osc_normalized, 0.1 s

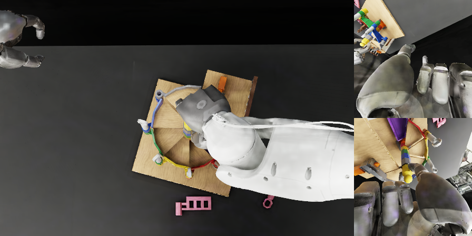R 419 2 202, 0 0 -100, -97 -23 -1, 23, tips -48 -79 195, -45 -111 196, -26 -77 96, -8 -80 90, 10 -86 79. L 565 331 251, 3 -26 -97, 99 12 0, 38, tips -50 72 195, -48 119 196, -25 79 99, -6 81 93, 14 87 84. Camera 260 33 1030, 20 0 -98, 2 -100 0

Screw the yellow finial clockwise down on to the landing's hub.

[-0.003, -0.001, 0.000, 0.000, 0.000, 0.000, 0.39, 0.000, 0.000, 0.000, 0.000, 0.000, 0.000, 0.000, 0.000, 0.000, 0.000, 0.000, 0.000, 0.000, 0.000, 0.000, 0.000, 0.000, 0.000, 0.000, 0.000, 0.000, 0.16, 0.000, 0.000, 0.000, 0.000, 0.000, 0.000, 0.000, 0.000, 0.000, 0.000, 0.000, 0.000, 0.000, 0.000, 0.000]
